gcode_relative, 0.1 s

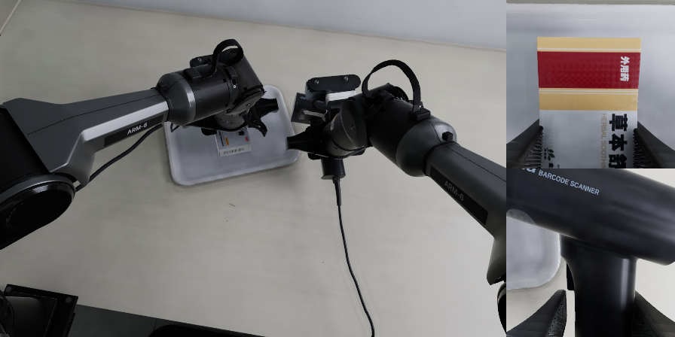R 379 -116 80, 31 9 -95, 29 -96 0, 44. L 400 70 71, 29 16 -94, 40 -92 -4, 54. Camera 76 -38 615, 40 7 -91, 18 -98 0

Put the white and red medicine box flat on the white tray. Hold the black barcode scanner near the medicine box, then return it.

T1 G91 G1 X0.3 Y1.4 Z-0.1 A0.0 B0.0 C0.0 S40.4
T2 G91 G1 X3.2 Y0.7 Z-0.1 A0.0 B0.0 C0.0 S51.0
